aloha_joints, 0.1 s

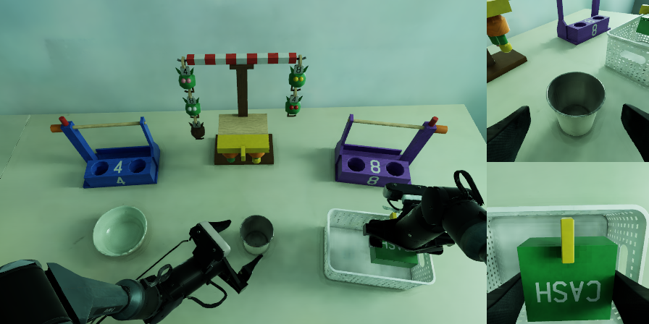R joints -3 86 -48 -1 53 4, 253 -322 99, 8 -1 -100, -15 -99 -1, 84. L joints -47 105 -24 1 -52 1, 264 5 89, 61 -68 -41, -75 -66 -3, 99. Camera 16 -12 766, 56 1 -83, 0 -100 -2
[-0.828, 1.837, -0.414, 0.013, -0.910, 0.022, 1.00, -0.060, 1.508, -0.831, -0.011, 0.931, 0.076, 0.84]

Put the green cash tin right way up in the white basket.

[-0.801, 1.675, -0.304, 0.016, -0.905, 0.017, 1.00, -0.063, 1.584, -0.759, -0.005, 0.803, 0.067, 0.68]
